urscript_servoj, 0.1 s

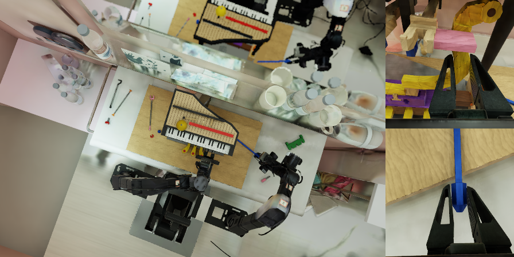R joints -11 118 -96 58 44 -79, 385 -286 84, 21 64 -74, 95 -31 1, 16. L joints -65 121 -81 -43 69 -4, 353 -39 229, 100 7 -4, 7 -99 14, 16. Camera 329 46 1296, 6 2 -100, 36 -93 0
servoj([-0.1974, 2.0627, -1.6680, 1.0084, 0.7601, -1.3725]) # right
rq_move(215) # right
servoj([-1.1374, 2.1200, -1.4209, -0.7510, 1.2001, -0.0728]) # left
rq_move(215) # left

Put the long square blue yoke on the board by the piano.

servoj([-0.1976, 2.0629, -1.6681, 1.0095, 0.7594, -1.3723]) # right
rq_move(184) # right
servoj([-1.1399, 2.1081, -1.4264, -0.7753, 1.2006, -0.0668]) # left
rq_move(255) # left
